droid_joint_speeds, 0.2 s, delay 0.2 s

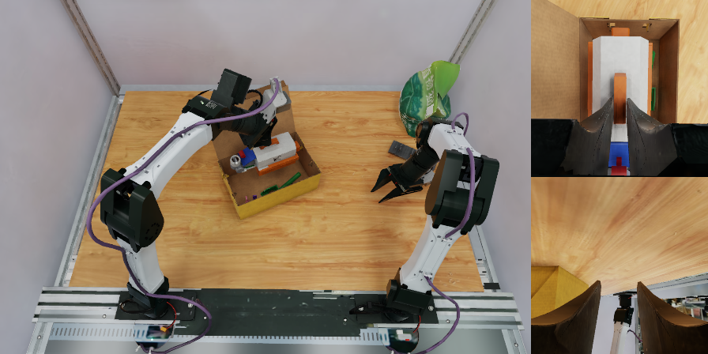R joints -15 115 83 -74 -19 49, 298 -297 64, -18 38 -91, -91 -41 1, 38. L joints -29 106 100 -43 26 26, 384 22 205, 29 -68 -68, -91 -41 2, 12. Camera -162 10 956, 50 2 -87, 1 -100 -1

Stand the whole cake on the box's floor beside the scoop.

[0.00, 0.00, 0.00, 0.00, 0.00, 0.00, 0.57, 0.00, -0.01, -0.13, 0.12, 0.00, 0.00, 1.00]
